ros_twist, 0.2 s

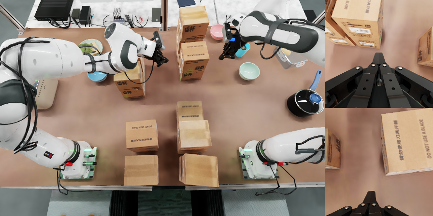R 476 -297 294, -1 30 -96, 100 -1 -1, 0. L 466 8 287, 18 -61 -77, -97 -23 -5, 1. Camera -96 15 1025, 36 1 -93, 0 -100 -1

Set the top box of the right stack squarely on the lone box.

right_twist: {linear: {x: 0.276, y: 0.003, z: 0.062}, angular: {x: 0.03, y: -0.24, z: 0.01}}
right_gripper: {position: 0.000}
left_twist: {linear: {x: 0.257, y: -0.027, z: 0.057}, angular: {x: -0.32, y: -0.13, z: 0.18}}
left_gripper: {position: 0.000}
